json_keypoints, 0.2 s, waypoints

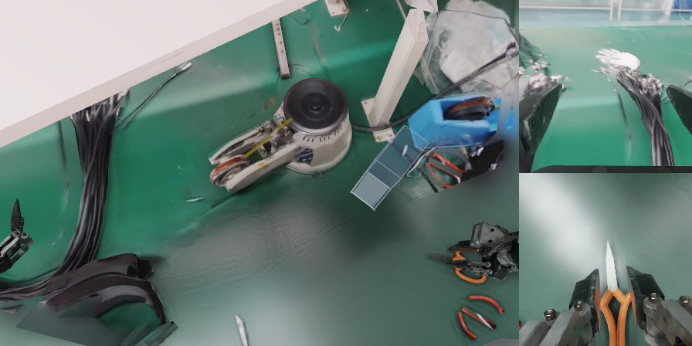R 202 -379 35, 31 43 -85, 82 -57 1, 26. L 540 335 236, 93 -26 -28, -27 -96 2, 88. Camera 116 46 1174, 31 -13 -94, -38 -92 0
{"right": {"points": [165.5, -430.0, 136.9, 183.7, -365.7, 34.6, 221.0, -391.9, 35.0]}, "left": {"points": [428.9, 366.1, 269.1, 525.5, 282.6, 237.1, 554.3, 386.9, 234.9]}}

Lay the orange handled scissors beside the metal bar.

{"right": {"points": [164.7, -428.2, 130.4, 181.8, -362.8, 28.4, 220.9, -390.1, 28.6]}}
